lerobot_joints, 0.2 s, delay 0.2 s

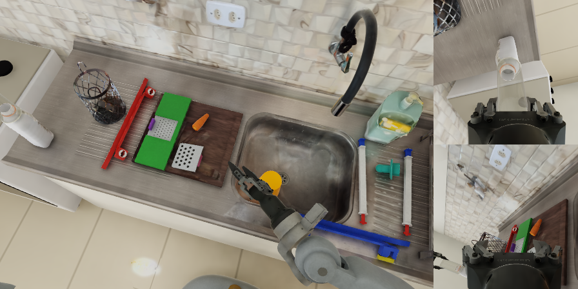R joints -18 49 -47 127 113 16 28, 444 120 304, 63 76 -17, 29 -43 -85, 84. L joints -96 -31 151 -58 0 -35 71, 422 804 401, 11 44 -89, -97 26 1, 50. Camera 173 102 1025, 40 11 -91, 27 -96 0
{"right_j1.pos": -17.6, "right_j2.pos": 48.7, "right_j3.pos": -46.9, "right_j4.pos": 126.7, "right_j5.pos": 113.2, "right_j6.pos": 16.0, "right_j7.pos": 28.3, "right_grip.pos": 82, "left_j1.pos": -96.0, "left_j2.pos": -30.9, "left_j3.pos": 150.9, "left_j4.pos": -57.9, "left_j5.pos": -0.5, "left_j6.pos": -35.2, "left_j7.pos": 70.7, "left_grip.pos": 49}

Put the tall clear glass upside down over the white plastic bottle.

{"right_j1.pos": -17.6, "right_j2.pos": 48.7, "right_j3.pos": -46.9, "right_j4.pos": 126.7, "right_j5.pos": 113.2, "right_j6.pos": 16.0, "right_j7.pos": 28.3, "right_grip.pos": 83, "left_j1.pos": -96.3, "left_j2.pos": -29.8, "left_j3.pos": 150.8, "left_j4.pos": -59.2, "left_j5.pos": 0.7, "left_j6.pos": -34.1, "left_j7.pos": 69.9, "left_grip.pos": 9}
